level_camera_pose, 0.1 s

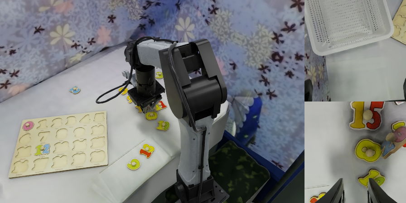R -19 633 549, 2 100 4, 83 -4 56, 28. L -455 393 154, -30 87 38, 79 0 61, 98. Camera 707, 0 74 67, 100 0 0
R495658387502600504583496556028 L386598288470587538579500561098

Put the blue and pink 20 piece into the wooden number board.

R497655396501599511594495534028
